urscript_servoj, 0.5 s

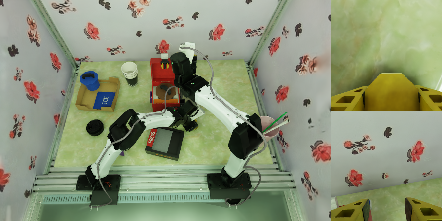R joints 36 99 91 -10 46 14, 475 -110 354, 96 -19 -22, -20 -98 -1, 36. L joints -55 131 93 -18 3 4, 308 -159 21, 27 -48 -84, -87 -49 0, 43. Camera -158 -15 985, 49 0 -87, -1 -100 -1
servoj([0.6234, 1.7333, 1.5969, -0.1773, 0.8057, 0.2382]) # right
rq_move(158) # right
servoj([-0.9660, 2.2835, 1.6218, -0.3157, 0.0453, 0.0781]) # left
rq_move(136) # left

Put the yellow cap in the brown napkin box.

rq_move(157) # right
servoj([-0.9828, 2.0545, 1.4945, -0.4019, -0.0163, 0.0477]) # left
rq_move(255) # left
